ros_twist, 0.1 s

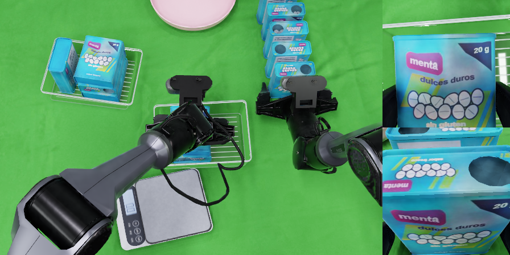R 474 -219 30, 88 -2 -48, -3 -100 0, 99. L 376 1 55, 35 -3 -94, -10 -100 -1, 81. Camera 12 29 948, 38 -3 -92, -8 -100 0

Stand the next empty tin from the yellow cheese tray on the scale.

right_twist: {linear: {x: 0.000, y: 0.000, z: 0.000}, angular: {x: 0.00, y: 0.00, z: 0.00}}
right_gripper: {position: 0.100}
left_twist: {linear: {x: 0.000, y: 0.000, z: 0.000}, angular: {x: -0.01, y: 0.05, z: 0.00}}
left_gripper: {position: 0.075}
